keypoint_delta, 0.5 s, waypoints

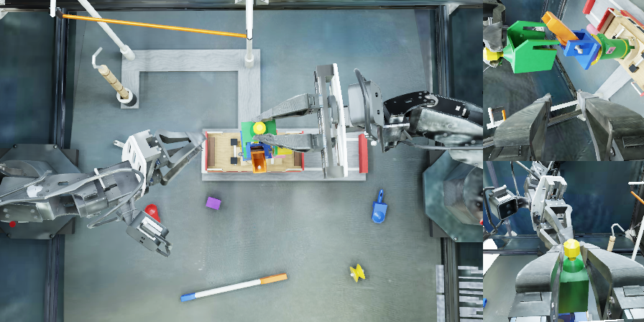R 16 523 88, -100 1 -9, -9 0 100, 16. L -78 580 75, 82 45 35, -34 88 -34, 25. Camera 857, -2 100 8, 100 2 0

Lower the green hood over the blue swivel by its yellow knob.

R496506507500499511502499479 L500500500499504499502496502
